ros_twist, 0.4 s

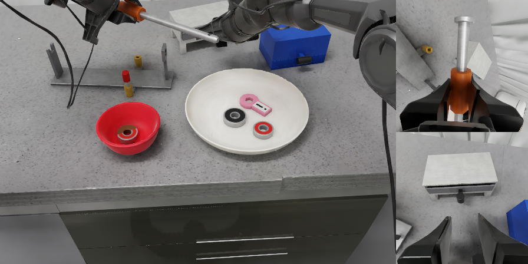R 521 -110 80, 71 21 -67, 27 -96 -1, 37. L 501 69 149, 56 -43 -70, 56 -42 71, 24. Camera -133 -34 480, 69 -1 -72, -4 -100 -2

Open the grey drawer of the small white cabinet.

right_twist: {linear: {x: 0.022, y: 0.013, z: -0.014}, angular: {x: 0.00, y: -0.01, z: 0.02}}
right_gripper: {position: 0.036}
left_twist: {linear: {x: 0.000, y: 0.000, z: 0.000}, angular: {x: 0.00, y: 0.00, z: 0.00}}
left_gripper: {position: 0.000}
